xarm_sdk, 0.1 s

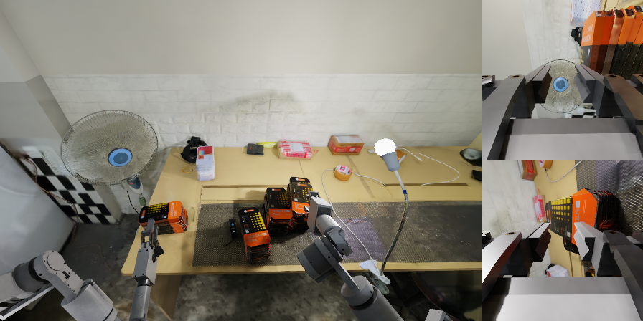R 596 -257 281, 78 -12 -62, -60 13 -79, 33. L 562 351 175, 99 17 1, 2 -4 -100, 33. Base. Camera 103 0 920, 76 0 -65, 0 -100 0
right.set_servo_cartesian([595.7, -256.6, 281.2, -128.0, 1.4, -100.3])
right.set_gripper_position(375)
left.set_servo_cartesian([562.0, 350.8, 174.6, -89.5, -2.2, -80.3])
left.set_gripper_position(379)
base.move(0.0, 0.0, 0.0)

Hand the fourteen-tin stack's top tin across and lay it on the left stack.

right.set_servo_cartesian([585.0, -256.7, 280.4, -128.6, 1.2, -100.3])
right.set_gripper_position(389)
left.set_servo_cartesian([557.1, 350.0, 178.7, -89.5, -2.5, -80.4])
left.set_gripper_position(384)
base.move(-0.1, 0.0, 0.0)
